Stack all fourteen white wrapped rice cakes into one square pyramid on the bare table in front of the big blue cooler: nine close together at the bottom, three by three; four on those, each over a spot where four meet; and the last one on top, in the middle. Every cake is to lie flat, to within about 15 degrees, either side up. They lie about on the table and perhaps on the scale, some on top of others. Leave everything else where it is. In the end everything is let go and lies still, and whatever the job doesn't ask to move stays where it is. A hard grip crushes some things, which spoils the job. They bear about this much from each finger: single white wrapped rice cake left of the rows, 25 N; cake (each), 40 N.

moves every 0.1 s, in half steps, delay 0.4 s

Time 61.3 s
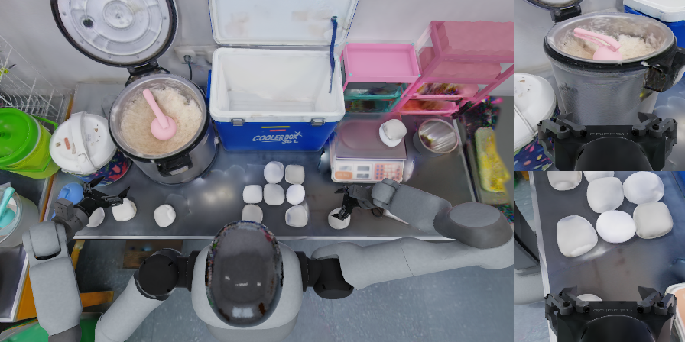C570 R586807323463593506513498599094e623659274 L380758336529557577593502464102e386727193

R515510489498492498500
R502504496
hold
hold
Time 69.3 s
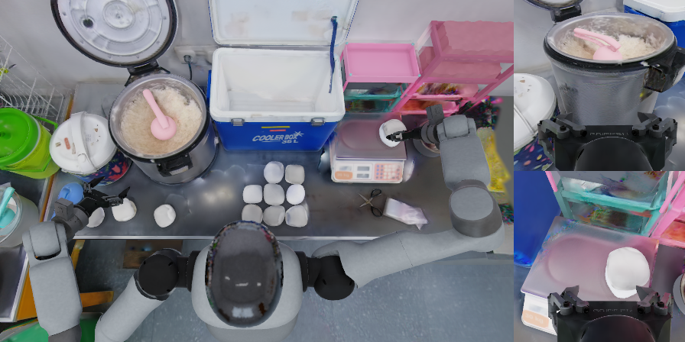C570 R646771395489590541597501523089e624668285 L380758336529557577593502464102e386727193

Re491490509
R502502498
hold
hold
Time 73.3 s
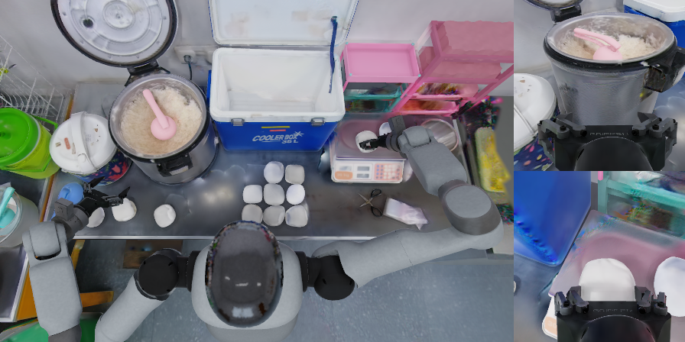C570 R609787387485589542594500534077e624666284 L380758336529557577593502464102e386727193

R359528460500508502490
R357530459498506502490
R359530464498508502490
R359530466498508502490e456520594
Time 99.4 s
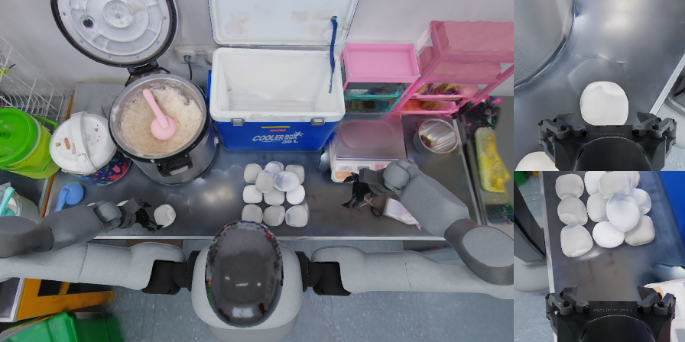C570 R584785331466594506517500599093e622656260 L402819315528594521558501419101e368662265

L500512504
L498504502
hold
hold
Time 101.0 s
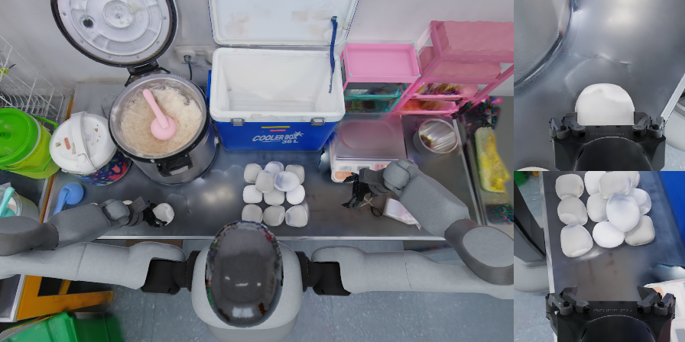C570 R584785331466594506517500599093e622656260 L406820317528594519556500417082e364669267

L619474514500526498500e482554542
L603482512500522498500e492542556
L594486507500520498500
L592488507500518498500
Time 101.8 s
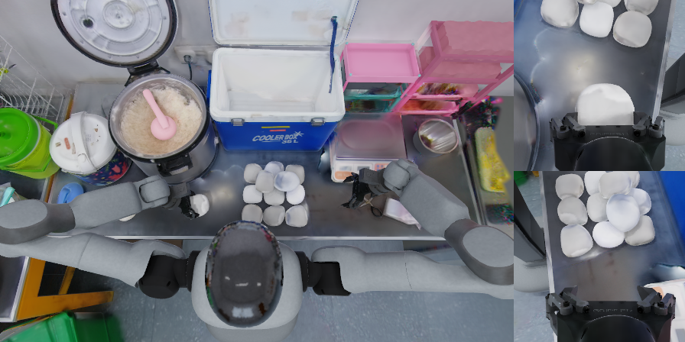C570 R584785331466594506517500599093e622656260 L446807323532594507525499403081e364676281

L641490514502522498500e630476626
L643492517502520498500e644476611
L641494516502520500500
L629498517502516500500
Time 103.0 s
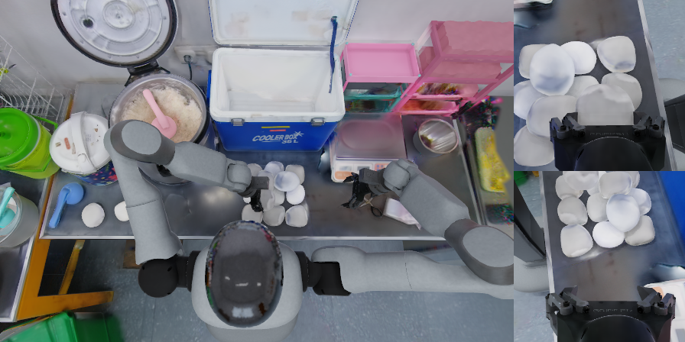C570 R584785331466594506517500599093e622656260 L513805329535594498492501400081e422669333

L500544500
L496556498
L498552500
L500536502
L500522500
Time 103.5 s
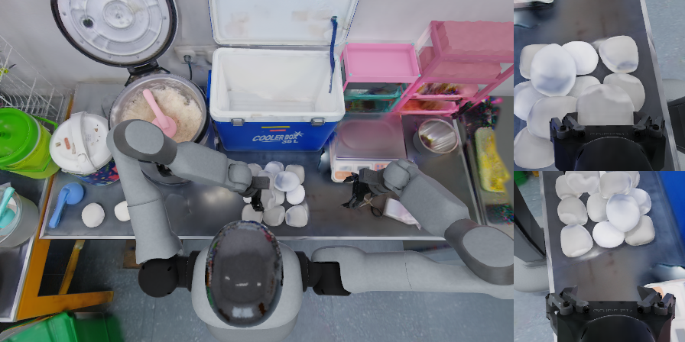C570 R584785331466594506517500599093e622656260 L513809329535594498493501400081e424671335

L502510502
L500504500e496510504
Le494508501
hold
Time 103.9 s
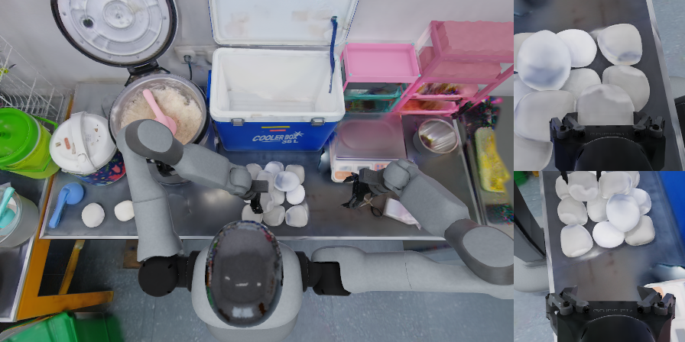C570 R584785331466594506517500599092e622656260 L512817329535594498493500400081e426677338

L502500500500502500514
L502500500500502500507
L502480500
L500460498
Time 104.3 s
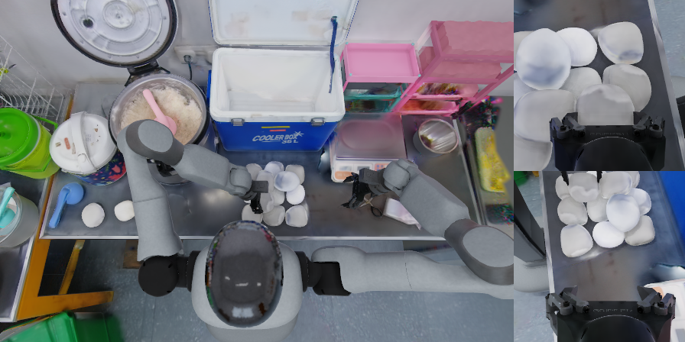C570 R584785331466594506517500599092e622656260 L512818329535594498493500400081e426678338

L459446492500494500500
L415446483498490500500
L378464474496486502500
L368480471496486500500
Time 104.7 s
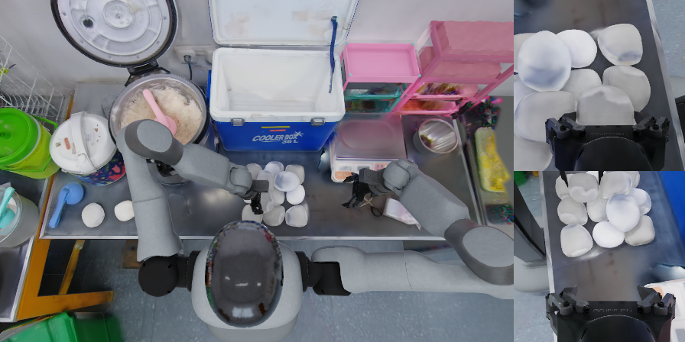C570 R584785331466594506517500599092e622656260 L513814329535594498492500400089e421675336

L367490468496486500500e390468414
L369490469496486500500e397472403
L368492473496484500500
L370494475496484500500
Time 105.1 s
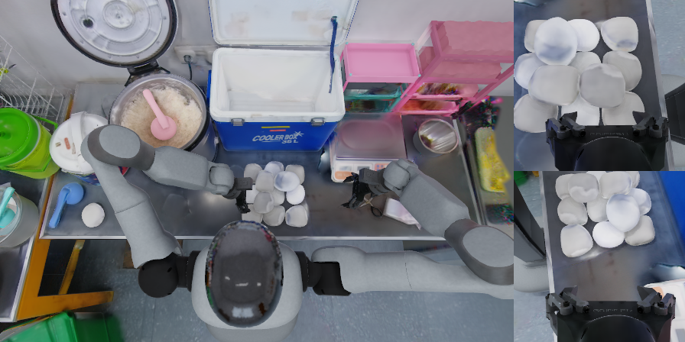C570 R584785331466594506517500599092e622656260 L491805327536593501502500400089e403667323

L376496477496484500500
L379496480496484498500
L379496484498484498500e449492372
L377498487500484500500e475480389
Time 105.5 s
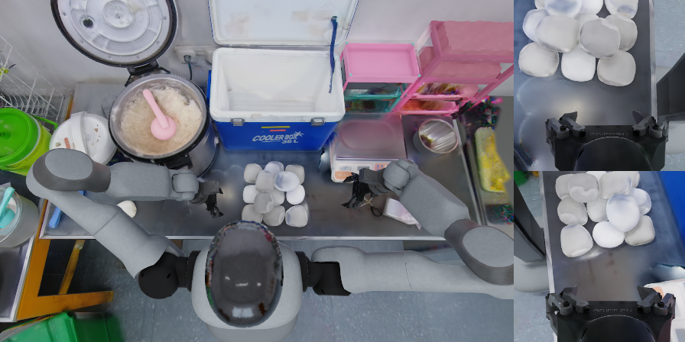C570 R584785331466594506517500599092e622656260 L467804323536593503511499401089e384663305

L374498489500482500500
L366500488498482500500
L360502490498482500500
L356502491500482500500
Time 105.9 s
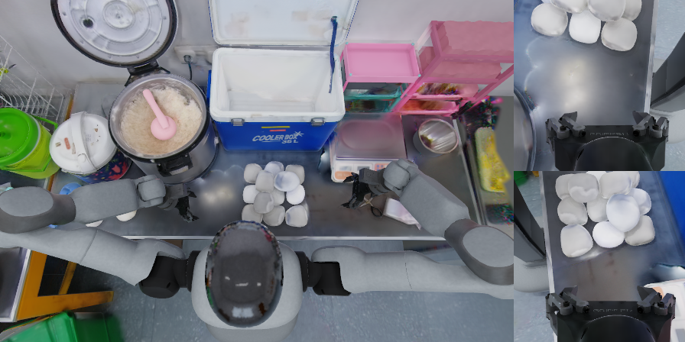C570 R584785331466594506517500599092e622656260 L439803319537593505522497402089e372659279

L354502493502482502500
L354504493502482502500
L354504493502482500500
L352506493502482500500
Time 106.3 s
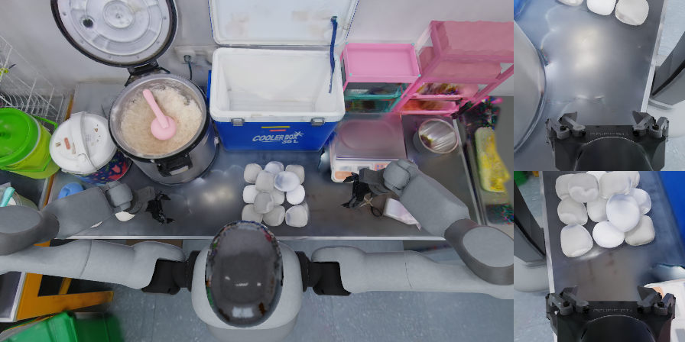C570 R584785331466594506517500599092e622656260 L416803317538592509532496405089e374653268

L354508497502480500500
L354510497504480500500
L365512500506482501500
L377514500504484500500
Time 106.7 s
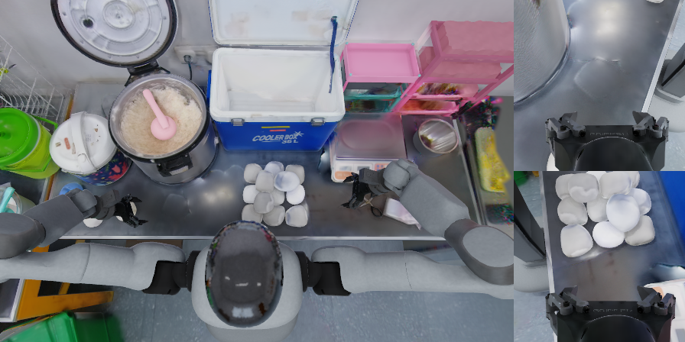C570 R584785331466594506517500599092e622656260 L389803315537592515543497410089e374653264

L419516502504488500500
L447516503502492502500
L480510502
L492502499
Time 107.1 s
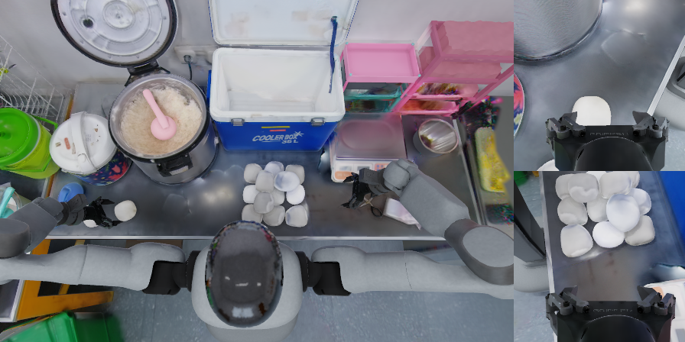C570 R584785331466594506517500599092e622656260 L360805316537590523556499417089e369659263

hold
hold
hold
L512520503500502500513
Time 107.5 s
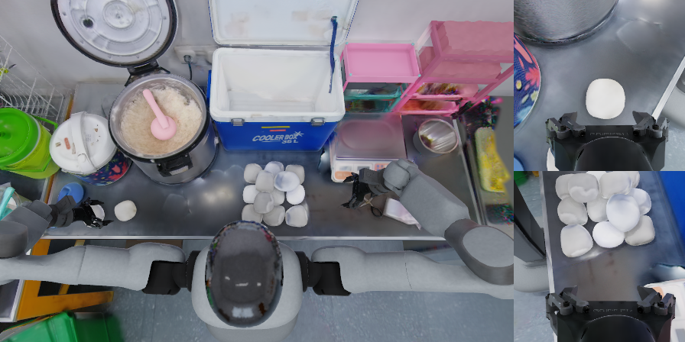C570 R584785331466594506517500599092e622656260 L353807316535590525559500419089e366664263

L523540510500500500513
L535560514500500498510
L535566514
L531560513
L525552515
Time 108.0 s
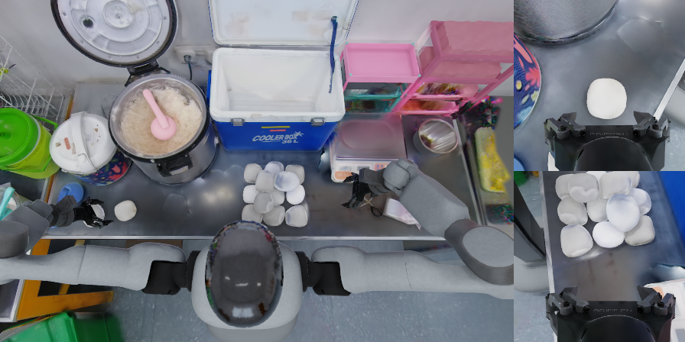C570 R584785331466594506517500599092e622656260 L355811318534590526559501419098e365666264

L515536510
L508524505
L500512502
L500504500
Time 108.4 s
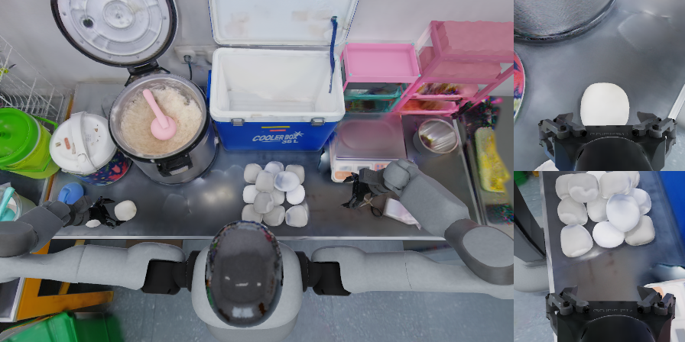C570 R584785331466594506517500599092e622656260 L361823321535590525558500419101e361674265

hold
hold
L498502500500500502469
L498502500500500502469
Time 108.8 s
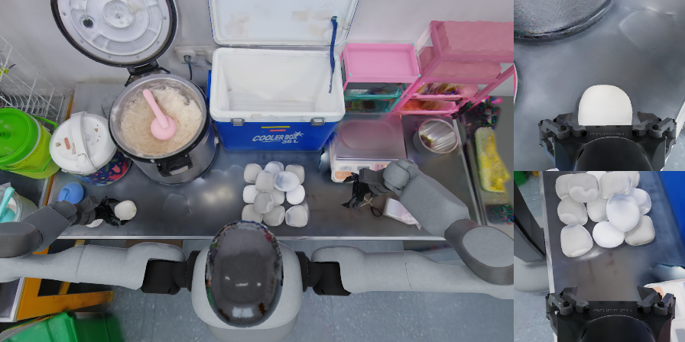C570 R584785331466594506517500599092e622656260 L362826321535590526558500419101e360678265

L502500498498500500477
L500500500498500500492
L500480500500500500493
L500460502500500500494
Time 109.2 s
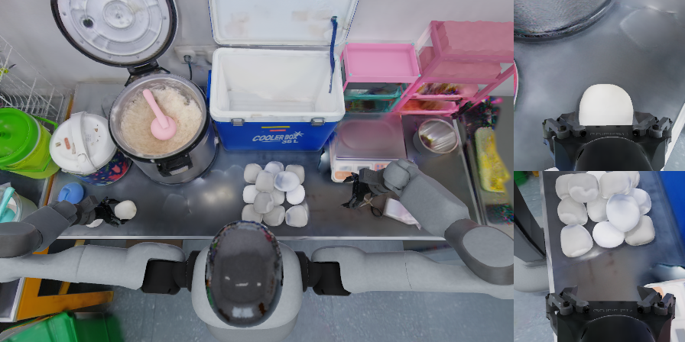C570 R584785331466594506517500599092e622656260 L362826321535590526558501419078e360678265

L538438502500506502504
L578428500498512502500
L621442498496516500500
L639460500496518500500
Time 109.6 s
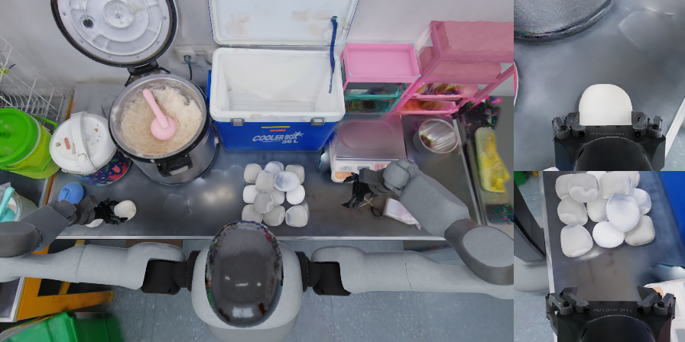C570 R584785331466594506517500599092e622656260 L362823321534591525558500419077e362673265

L651472497496518498500
L649476499496518498500
L649480499496518498500e512484517
L647482499498518500500e508492521
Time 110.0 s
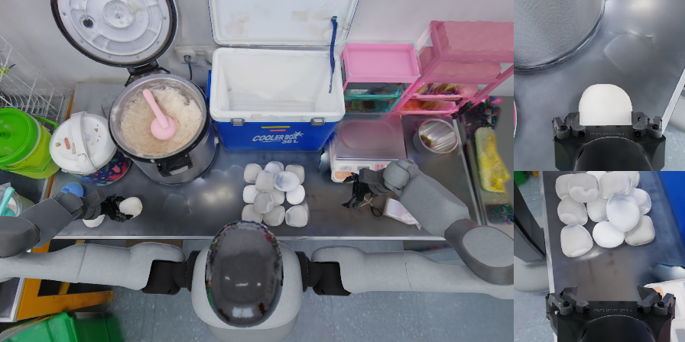C570 R584785331466594506517500599092e622656260 L380811321534592520551500414077e368662265

L645484497498518500500
L645484497498518498500
L639486498498516496500
L631488499500514498500
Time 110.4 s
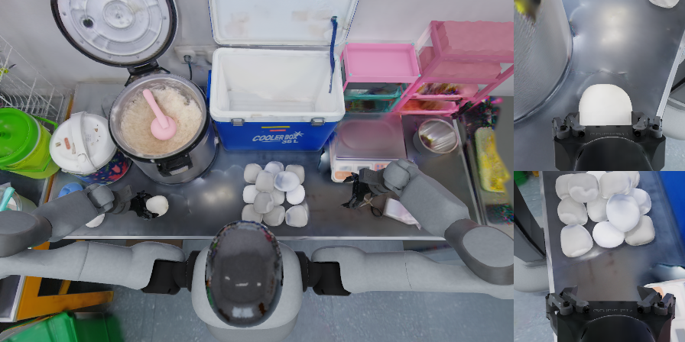C570 R584785331466594506517500599092e622656260 L408807322535592514540499409077e370659268

L613490499500512498500
L603490498498512496500
L590492501500510498500
L588492503500510498500
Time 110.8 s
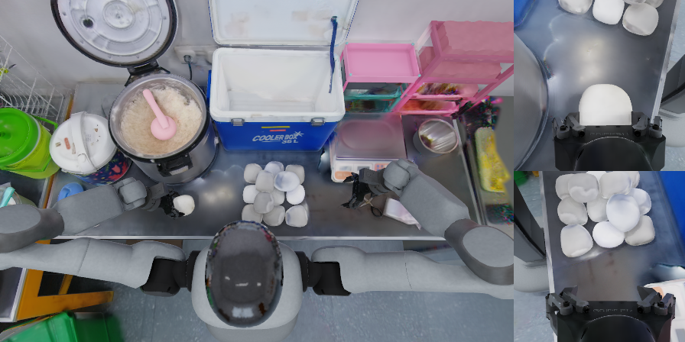C570 R584785331466594506517500599092e622656260 L432805323536593510532498405077e368664272

L599494498500510498500e548488605
L604494501500512500500e572472624
L621494498500514500500
L630494505502514498500
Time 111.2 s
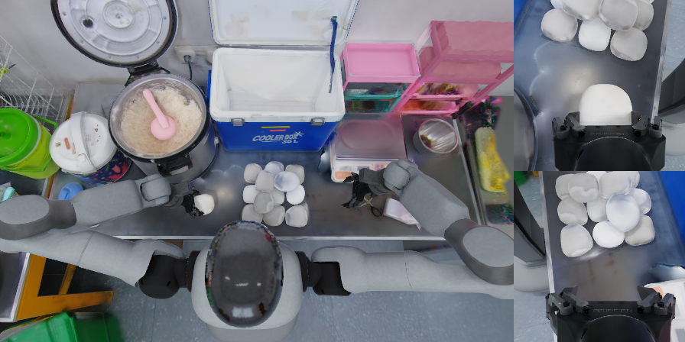C570 R584785331466594506517500599092e622656260 L454804323538592507524497403077e368673286

L636494508502514498500
L636494510502514498500e630488606
L636496512502514498500e638486590
L635496516502512498500
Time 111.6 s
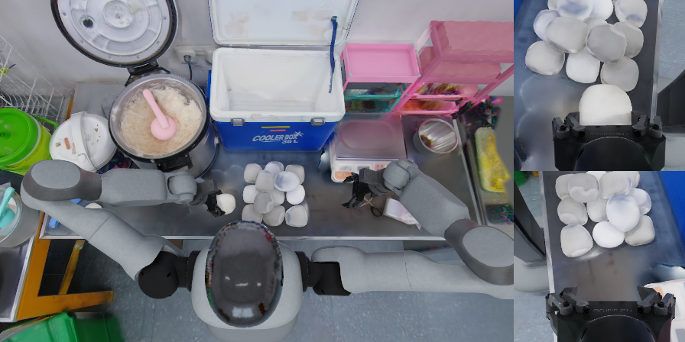C570 R584785331466594506517500599092e622656260 L475803324539592505518497402077e380671306

L637496518502510496500
L637498520504510496500
L625504519504508496500e607520537
L611506519502506496500
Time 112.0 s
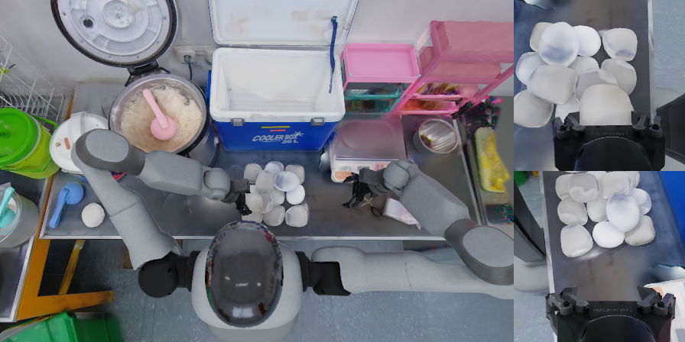C570 R584785331466594506517500599092e622656260 L506802325540592501508498400077e408670328

L573510515
L545512513502502498500
L518508506
L508500503
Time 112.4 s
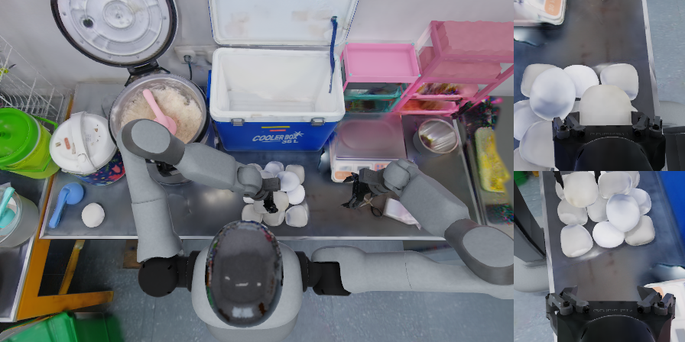C570 R584785331466594506517500599092e622656260 L531803327542591500502499400077e429674337

L504496502
L504496502
L502498500
L502498500
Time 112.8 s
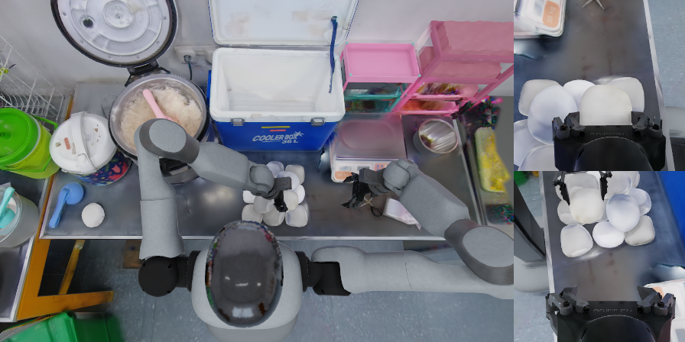C570 R584785331466594506517500599092e622656260 L536805329542591500501500400077e436677339

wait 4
L500522500
L498544500
L494558499
L496554500e496560518
L498540502e489554513
L498526500
L502508502
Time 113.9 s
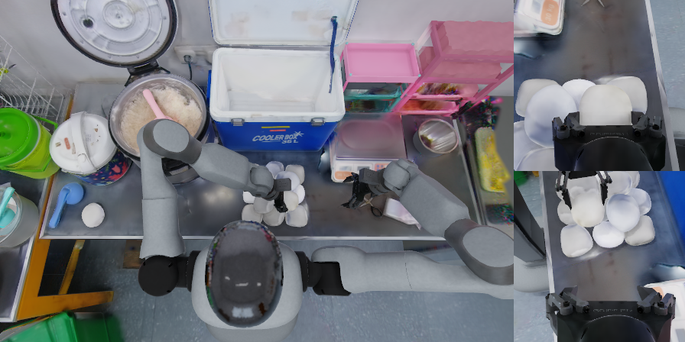C570 R584785331466594506517500599092e622656260 L537811329543590500501500400077e436682341

hold
hold
hold
L500504498500500500514
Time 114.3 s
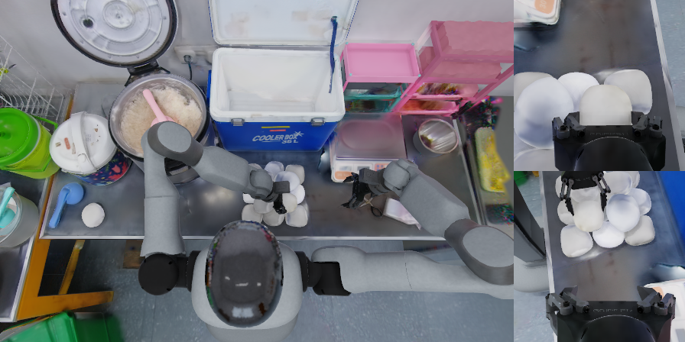C570 R584785331466594506517500599092e622656260 L537817329543590501501500400077e436688343

L498504500500500500507
L498482500
L498460500
L458446494500498502500e445462484
L413444485498496504500e414448471
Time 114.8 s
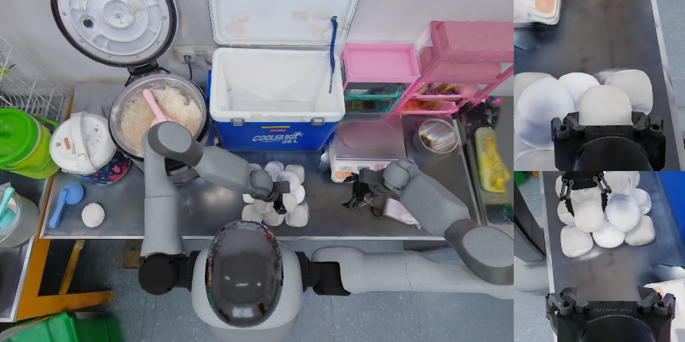C570 R584785331466594506517500599092e622656260 L537817329543590501501500400085e435688342

L380462478498494504500
L368478473497494506500
L360490470495494506500
L364490474496494504500e404446432
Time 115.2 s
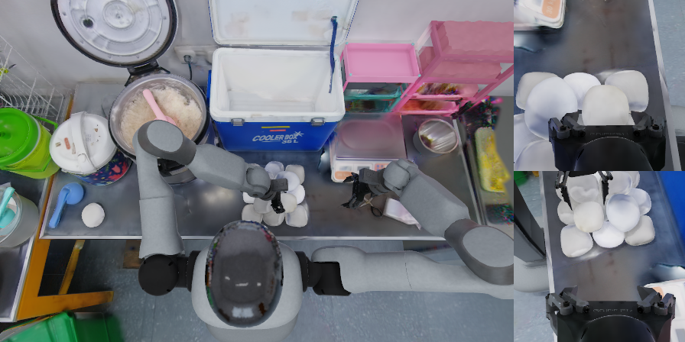C570 R584785331466594506517500599092e622656260 L529807329542591501503500400084e426682339

L364494474496492504500e409448422
L364494476498492504500
L366496476498490504500
L368496477498490502500
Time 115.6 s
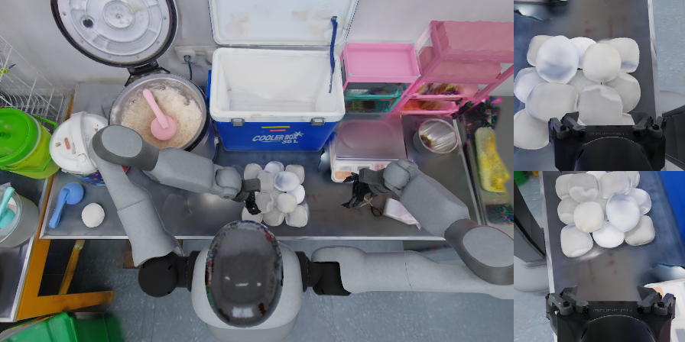C570 R584785331466594506517500599092e622656260 L501804325540592502508498400084e403673327

L370496477498490502500
L373498479496490502500e432480375
L381498482498490502500e454476381
L381498488500488502500
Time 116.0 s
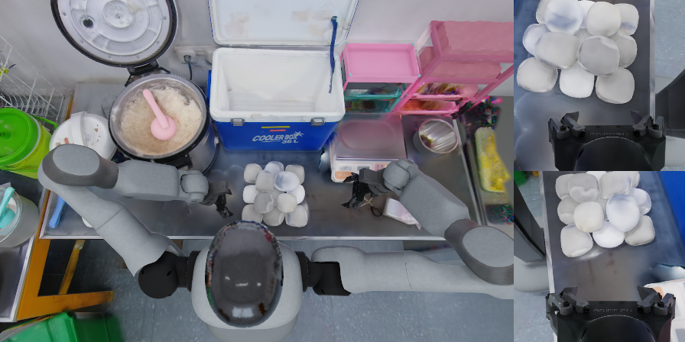C570 R584785331466594506517500599092e622656260 L477803323538593503513498401084e386667310

L379498488498488502500
L372500491498488502500
L364500492500488502500e519454434
L360502492500486504500e519462448
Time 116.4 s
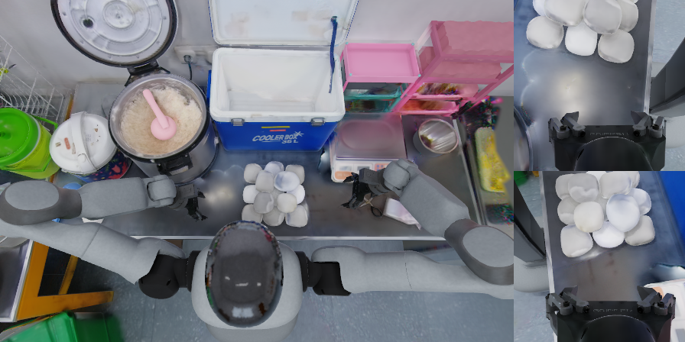C570 R584785331466594506517500599092e622656260 L448802318536593505520497402084e372662283

L358502492500486504500
L358502492500486502500
L354502491502486504500
L352502493502486504500
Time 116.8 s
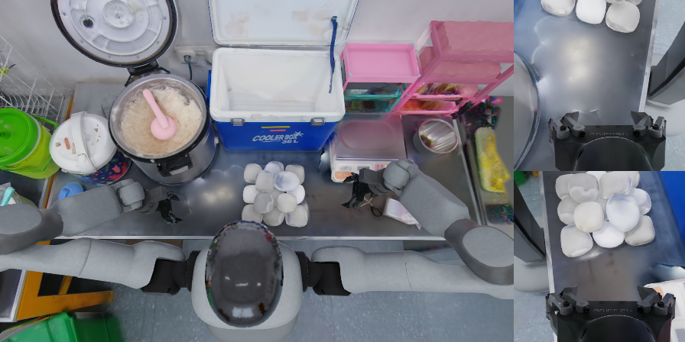C570 R584785331466594506517500599092e622656260 L425801316536593506526497403084e373655269

L356502493500486502500
L354504493500486504500
L354504493502486504500
L354504493502486502500
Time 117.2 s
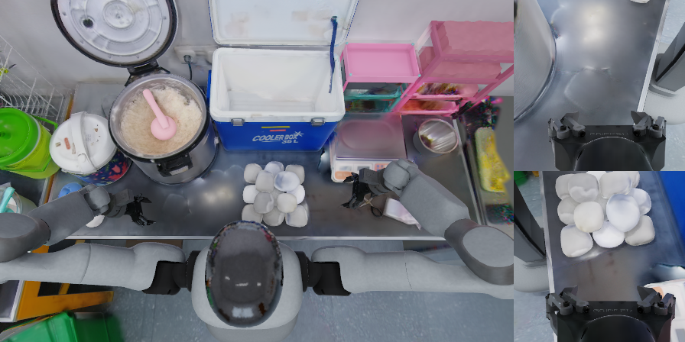C570 R584785331466594506517500599092e622656260 L398802314534593510534497406084e376651264

L352504493502486502500
L350504495502486504500
L350506495502484504500
L352508493502484504500
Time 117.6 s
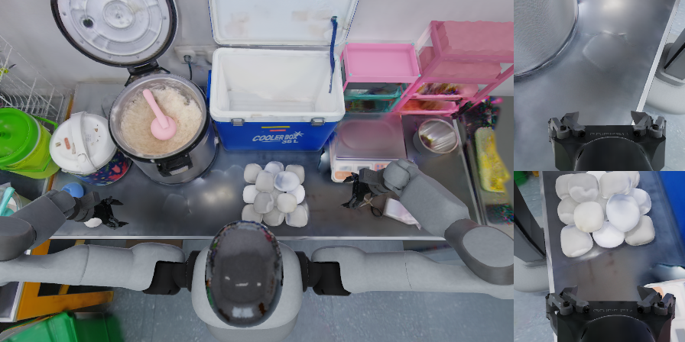C570 R584785331466594506517500599092e622656260 L370802313533594513542497409084e373654263

L364510492502486504500
L378510496502486504500
L414512499500490502500
L446514501
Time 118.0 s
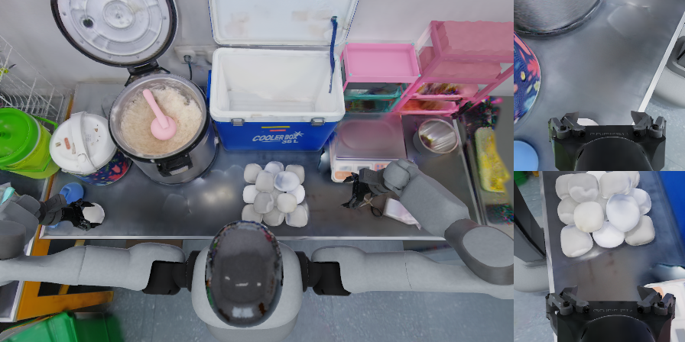C570 R584785331466594506517500599092e622656260 L339803311531593518552499415084e366665263

L476508504
L492502499e497506488
Le499500488
hold
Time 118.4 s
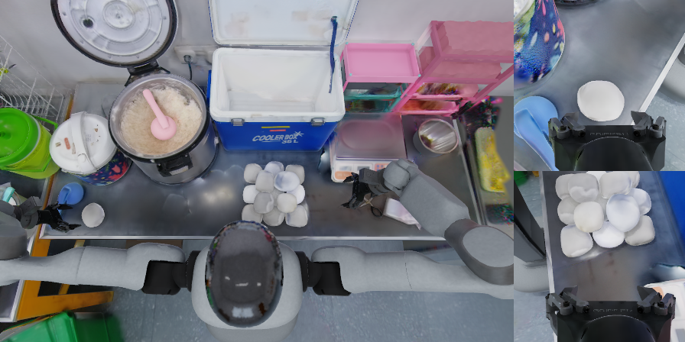C570 R584785331466594506517500599092e622656260 L322806311529594520558499418084e361675263

L502504496
L502504496
L500504498
hold
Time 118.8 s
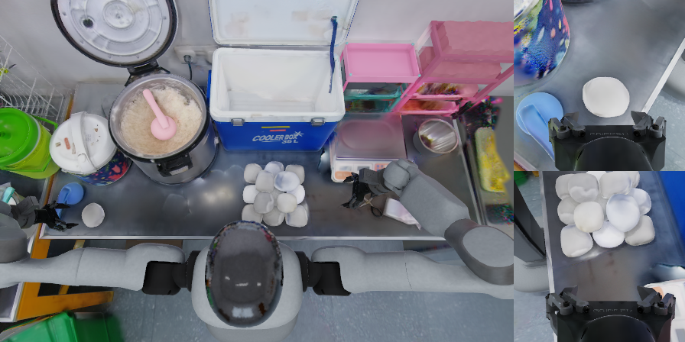C570 R584785331466594506517500599092e622656260 L320806312528594520558500418084e360677262

hold
hold
hold
L511518507502498502518
L525540513502498500518
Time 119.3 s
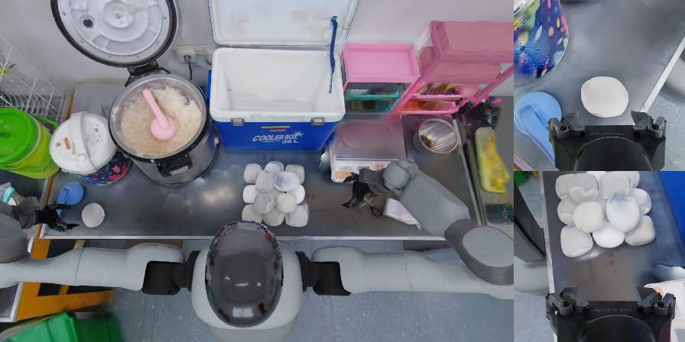C570 R584785331466594506517500599092e622656260 L320806311529594520558499418084e360678262

L537560512498502498513
L535570516
L528562517
L521554512
